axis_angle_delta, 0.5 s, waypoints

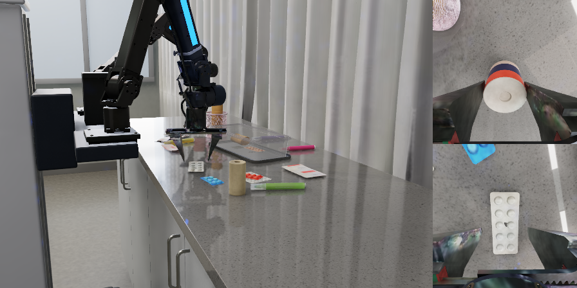R 228 -153 31, -1 -1 -100, -94 33 1, 68. L 428 435 83, 1 1 -100, -79 61 0, 53. Camera -118 -1252 311, 34 92 -20, 94 -35 0

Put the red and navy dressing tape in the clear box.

right position: 0.0 0.0 0.0; gripper: 6.8
left position: -0.4 -3.7 8.0; rotation: -0.04 0.06 -1.00 9.4; gripper: 3.8
